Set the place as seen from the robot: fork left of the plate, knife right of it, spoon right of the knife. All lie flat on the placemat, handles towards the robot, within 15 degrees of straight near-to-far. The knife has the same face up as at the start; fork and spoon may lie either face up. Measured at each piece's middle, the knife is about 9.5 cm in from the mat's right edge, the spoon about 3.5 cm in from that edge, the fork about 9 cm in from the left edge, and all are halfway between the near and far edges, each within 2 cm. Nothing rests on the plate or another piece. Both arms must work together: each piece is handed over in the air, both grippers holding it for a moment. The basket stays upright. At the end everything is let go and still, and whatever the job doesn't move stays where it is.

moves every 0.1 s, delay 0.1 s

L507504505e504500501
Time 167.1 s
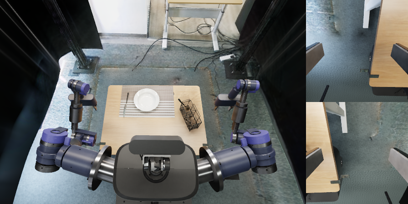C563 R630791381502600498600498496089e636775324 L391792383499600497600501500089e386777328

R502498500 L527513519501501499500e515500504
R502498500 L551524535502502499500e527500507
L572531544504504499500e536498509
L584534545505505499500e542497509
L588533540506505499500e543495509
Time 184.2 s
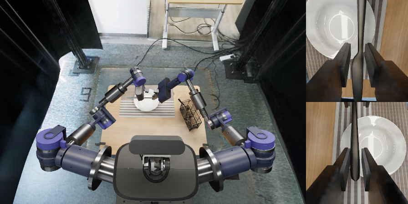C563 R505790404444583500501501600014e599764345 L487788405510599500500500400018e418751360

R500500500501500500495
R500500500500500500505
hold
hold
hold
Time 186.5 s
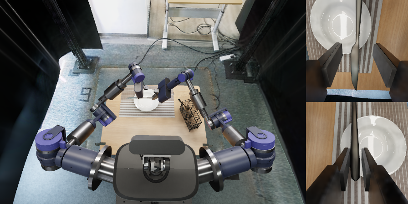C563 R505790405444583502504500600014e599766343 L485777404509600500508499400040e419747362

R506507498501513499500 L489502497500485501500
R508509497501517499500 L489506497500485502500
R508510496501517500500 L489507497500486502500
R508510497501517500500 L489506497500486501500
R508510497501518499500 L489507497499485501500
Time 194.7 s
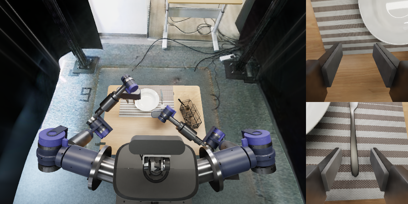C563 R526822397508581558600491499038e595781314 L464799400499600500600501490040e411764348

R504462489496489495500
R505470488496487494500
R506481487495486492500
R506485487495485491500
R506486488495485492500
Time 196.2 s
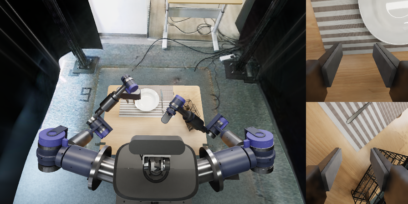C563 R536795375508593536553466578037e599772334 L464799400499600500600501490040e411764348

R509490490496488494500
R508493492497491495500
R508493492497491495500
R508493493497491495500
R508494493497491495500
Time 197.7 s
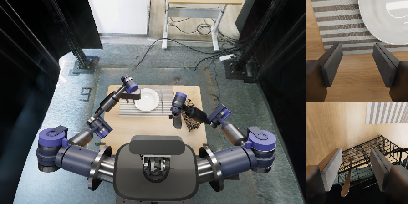C563 R550784361520595524495477597037e601763348 L464799400499600500600501490040e411764348

R507495494498494496500
R506496495498494496500e502492509
R505496495498494497500e503492510
R505496496498495497500
R504496496498495497500
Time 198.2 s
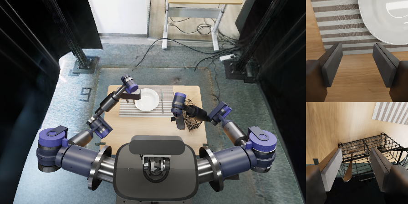C563 R553782357523595523482481597037e602760351 L464799400499600500600501490040e411764348

R504497496499495498500
R504498497499496498500
R503498497499497498500
R502497497499497498500e502493507
R502498497499497499500e502492508
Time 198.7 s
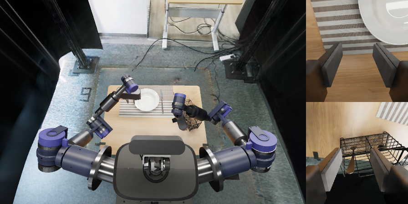C563 R555780355525594522474485595037e602759352 L464799400499600500600501490040e411764348

R503498499499497499500
R502498499499497498500
R502498498
R502498498500498499500
R501499499
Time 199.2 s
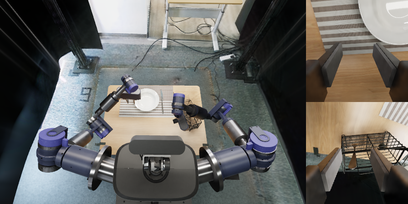C563 R556780355527594522470486594037e602757355 L464799400499600500600501490040e411764348

R501499499499498499500e502494507
R502499498e503493508
R502498499500499499500
R501499499499498499500
R501499499
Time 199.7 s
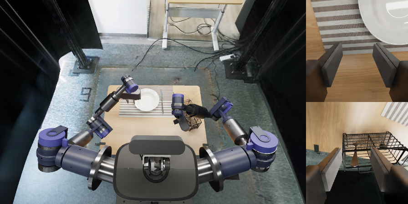C563 R557779354527594521467488594037e602755357 L464799400499600500600501490040e411764348

R501499499500498499500
R501498499
R502498499499499499500e502494506
Re502493507
R501499500500499499500
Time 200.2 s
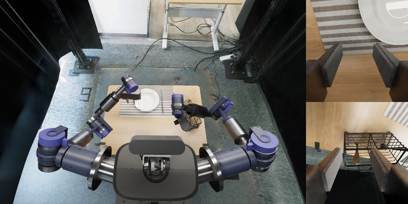C563 R558778353528594521464490593037e603754358 L464799400499600500600501490040e411764348

hold
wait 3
R502501501
R504501502
R507502503
R508504504
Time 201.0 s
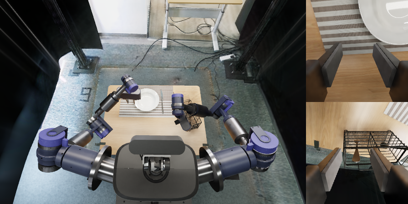C563 R560778354529593521464490593037e605753359 L464799400499600500600501490040e411764348

R508504504
R507503503500499501500e513497505
R505504502e511496505
R505505502
R504504502
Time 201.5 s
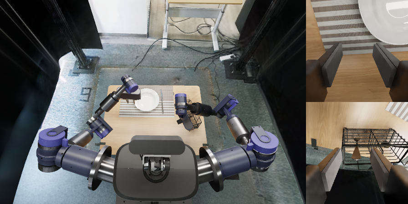C563 R563781355528594521463490592037e611753360 L464799400499600500600501490040e411764348

R503504502
R503504502
R503504502
R502503501
R502502501
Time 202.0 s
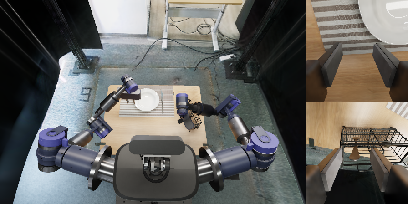C563 R564783356528594522463490592037e613753360 L464799400499600500600501490040e411764348

R502503501
R502503501
R502502501
R502502501
R501502501
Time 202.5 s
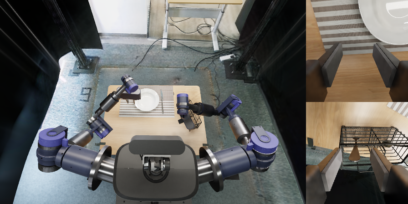C563 R565784357528594522463490592037e615753360 L464799400499600500600501490040e411764348

R501501500
R502501500
R502502501
R501502501
R501502501
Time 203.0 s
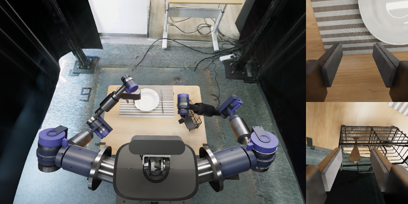C563 R566785357528594522463489592037e617753359 L464799400499600500600501490040e411764348

R501502501
R502502501
hold
hold
hold
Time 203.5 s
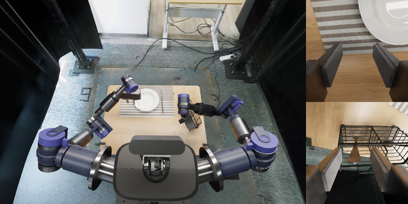C563 R567785358528594522463490592037e618753359 L464799400499600500600501490040e411764348

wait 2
R500500500500500500495
R500500500500500500495
R500500500500500500491
R500500500500500500491
R500500500500500500491
R500500500500500500491
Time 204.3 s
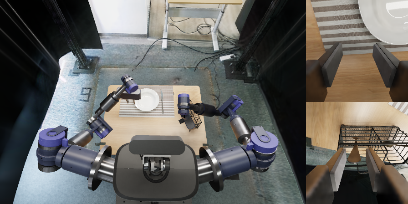C563 R567786358528594522463490592022e618753359 L464799400499600500600501490040e411764348

R500500500500500500491
R500500500500500500491
R500500500500500500493
R500500500500500500493
R500500500500500500495
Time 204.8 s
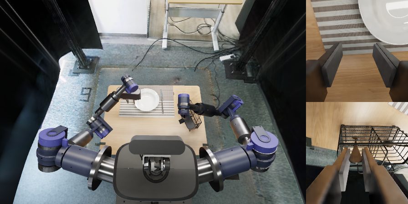C563 R567786358528594522463490592014e618753359 L464799400499600500600501490040e412764348

R500500500500500500506
hold
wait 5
R501494501 L507495501499497500500
R502488501499500501500 L514490502498494499500
R502480502498500502500 L524483503499494499500
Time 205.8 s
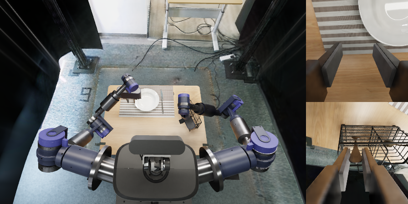C563 R567784357527594521463490592015e617752360 L467797401500600499600500495040e415762349

R503474503498500503500 L530479504499494499500
R504472504498500504500 L532477505499494499500
R504472504498500503500 L532476505498494499500
R504472503497500503500 L533476505498494499500e520475517
R503473503497500503500 L533476506499494499500e516474517
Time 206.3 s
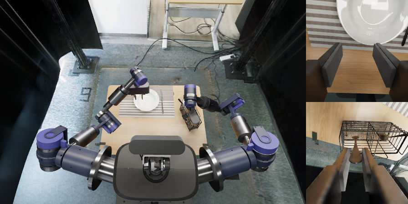C563 R569769359522596517464492593015e616748364 L484786403502600496600499508040e429752355

R503473504498501503500 L532476506499494498500
R503472504498501503500e499482512 L532477505499494498500
R501473505497501505500e503480513 L531477505499494499500
R498473508497501507500 L530477504499494499500e515470513
R494484509498502507500 L518486503499494499500e502480512
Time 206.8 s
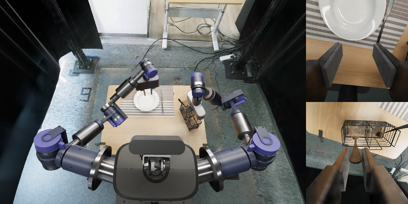C563 R570754362514598511465494594015e615741368 L501774405505600494598496520040e438740360

R492493508499503507500 L505496502499494499500
R491499508499503507500 L500500500498493499500
R489502509499503506500e513497502 L501499500498493499500
R489503509499504506500e512498501 L501499500498493499500e492496506
R492503507500503505500 L501499500499494499500e489496508
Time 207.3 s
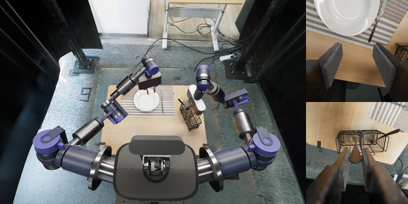C563 R565753366502600510471491595015e619739369 L503773405508599491594496533040e438736363

R492503507500503505500 L500499501499494499500
R490504508499503506500 L501499500499494499500
R489504508499503506500 L501499500499493499500
R491503507499503505500 L501500500498494499500e492497505
R491503507499503506500 L501500500498494499500e490495507
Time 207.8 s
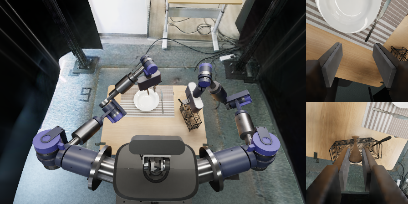C563 R559755370492599509478489597015e622741367 L503772405511599490590495544040e436735365

R490504507499503506500e500512492 L501499501499493499500
R490504508499503506500e498513491 L501499501499493499500
R490504507499503506500 L501499500499494499500
R491504506499503505500 L501499501499494499500
R490504507500503506500 L501500500498494499500e491497505
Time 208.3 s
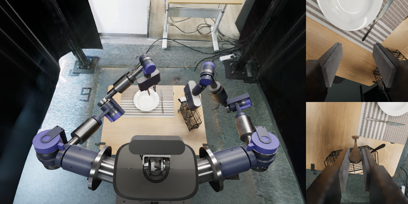C563 R554757374482598508484489598015e623746364 L504771405514598489583494555040e433735366

R489504508500503506500 L501499500498493499500e490496506
R491503507499503505500e495513491 L500499501499494499500
R491503507499503505500e493514489 L501499500499495499500
R489504507499503506500 L502499500498493499500
R489504508499503507500 L502500500498493498500
